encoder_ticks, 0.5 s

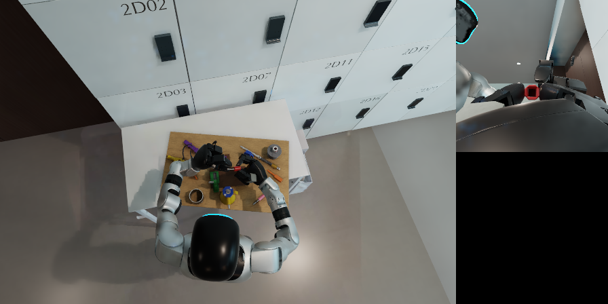R joints -21 -32 25 10 69 8 26, 296 -42 224, -21 68 70, 96 30 0, 15, tips -26 75 134, -26 96 126, -55 42 57. L joints -49 22 -25 54 47 -76 48, 298 -9 235, -23 -95 -22, 7 -25 97, 27, tips 27 64 128, 31 100 127, 56 43 50. Camera -14 -21 1181, 36 2 -93, 8 -100 1
1808,1680,2337,2159,2836,2136,2339,15,-26,75,134,-26,96,126,-55,42,57,1494,2302,1760,2667,2577,1179,2590,27,27,64,128,31,100,127,56,43,50

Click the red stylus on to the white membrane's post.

1808,1680,2337,2159,2836,2136,2339,0,-26,75,134,-26,96,126,-55,42,57,1494,2301,1762,2668,2587,1179,2602,32,26,64,128,31,100,127,56,43,50
